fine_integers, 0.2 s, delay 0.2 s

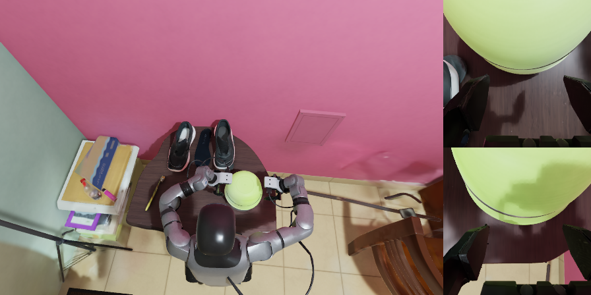R 286 -220 109, 7 56 -83, 100 -5 5, 80. L 299 -16 108, 0 -51 -86, -100 6 -3, 80. Camera -105 9 1205, 49 -1 -87, 2 -100 2
28562,-21953,10929,-19408,-18717,-6507,7980,29874,-1611,10796,18540,-19965,5430,7980

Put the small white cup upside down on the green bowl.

28673,-22985,14073,-19639,-18415,-6732,7966,29737,-1643,14253,18366,-20078,5598,7942
